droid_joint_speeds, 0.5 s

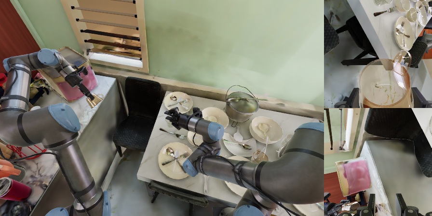R joints -47 -98 -135 28 95 95, 498 -71 225, 62 66 -43, -38 -23 -90, 31. L joints -68 -126 -51 -134 67 79, 602 372 250, -41 -61 -67, -56 -41 72, 72. Camera -42 -29 953, 63 -1 -78, -1 -100 1

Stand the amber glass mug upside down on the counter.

[-0.41, 0.14, 0.32, -1.24, 0.11, -0.20, 0.65, 0.07, 0.03, -0.22, 0.93, 0.43, -0.15, 0.65]
